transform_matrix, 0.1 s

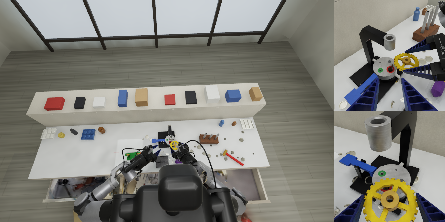R 402 -60 98, 78 46 -41, 50 -86 -1, 75. L 361 65 189, 61 -70 -37, -76 -65 0, 35. Camera 31 19 1317, 49 -2 -87, -5 -100 0
right matrix: 0.363 0.504 0.784 0.402 0.200 -0.864 0.463 -0.060 0.910 -0.012 -0.415 0.098; gripper: 0.075
left matrix: 0.239 -0.759 0.606 0.361 -0.285 -0.652 -0.703 0.065 0.928 -0.005 -0.372 0.189; gripper: 0.035

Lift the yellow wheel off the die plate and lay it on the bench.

right matrix: 0.337 0.476 0.812 0.413 0.179 -0.880 0.441 -0.093 0.924 -0.004 -0.382 0.088; gripper: 0.035
left matrix: 0.239 -0.759 0.606 0.361 -0.285 -0.651 -0.703 0.065 0.928 -0.005 -0.372 0.189; gripper: 0.034
